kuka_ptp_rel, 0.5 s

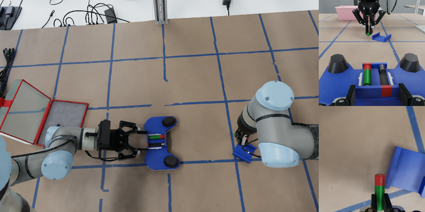R joints 86 -84 135 -142 -89 105, 401 -264 40, 0 0 -100, -94 33 0, 13. L joints -76 -117 -139 -50 24 128, 388 76 50, 0 -95 -31, -100 0 0, 62. Camera 171 -12 823, 42 4 -91, -3 -100 -6

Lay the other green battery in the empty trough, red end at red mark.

R: PTP_REL {A1 0.16, A2 0.07, A3 -0.06, A4 0.01, A5 0.00, A6 -0.52}
R: GRIP(0.4)
L: GRIP(22.3)
